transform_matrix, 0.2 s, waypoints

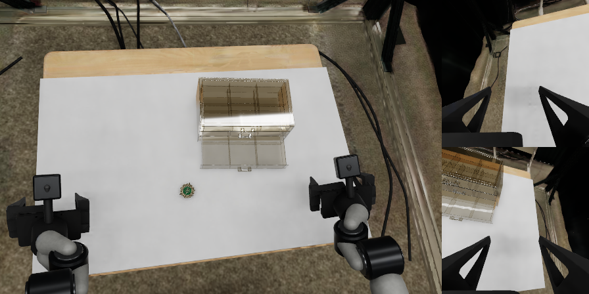R 546 -303 128, 73 -17 -66, -3 -98 22, 89. L 589 293 127, 74 15 -66, -1 -97 -23, 89. Base. Camera 392 86 873, 33 -19 -93, -18 -97 13
right matrix: 0.679 -0.028 0.734 0.546 0.143 -0.975 -0.170 -0.303 0.720 0.220 -0.658 0.128; gripper: 0.089
left matrix: 0.673 -0.006 0.740 0.589 -0.176 -0.973 0.152 0.293 0.718 -0.232 -0.656 0.127; gripper: 0.089
base: 0.000 0.000 0.000

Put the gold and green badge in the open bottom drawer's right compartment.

right matrix: 0.681 -0.045 0.731 0.532 0.129 -0.975 -0.180 -0.312 0.721 0.217 -0.658 0.128
base: 0.009 0.000 0.016
